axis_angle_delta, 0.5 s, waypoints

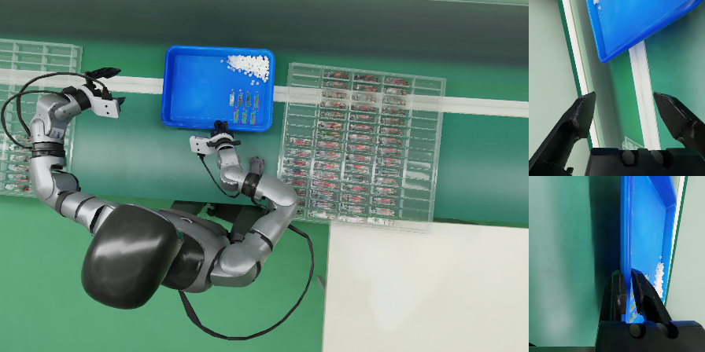R 307 63 60, 55 49 -67, 67 22 71, 12. L 305 343 134, 70 -26 -66, -69 -3 -72, 79. Camera 194 -134 871, 2 1 -100, 35 -94 -1

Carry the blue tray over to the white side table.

right position: 0.8 -5.0 4.0; rotation: 0.18 -0.16 -0.97 6.7; gripper: 0.0
left position: 0.0 0.0 0.0; rotation: 0.02 -0.93 -0.36 0.1; gripper: 7.9
